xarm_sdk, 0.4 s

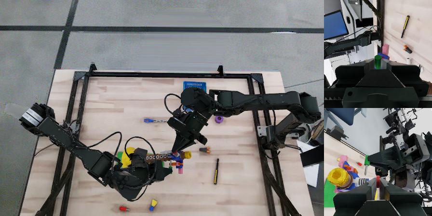R -104 -19 291, -70 58 -41, -1 57 82, 5. L -169 6 252, 20 -88 -43, 1 44 -90, 11. Camera -296 25 1045, 42 0 -91, 1 -100 0
right.set_servo_cartesian([-104.2, -18.7, 291.0, 116.5, -23.2, -140.5])
right.set_gripper_position(52)
left.set_servo_cartesian([-168.7, 6.0, 251.9, -115.3, 5.4, -169.7])
left.set_gripper_position(123)

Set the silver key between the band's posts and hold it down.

right.set_servo_cartesian([-104.3, -21.2, 287.4, 116.4, -23.0, -140.4])
right.set_gripper_position(0)
left.set_gripper_position(0)
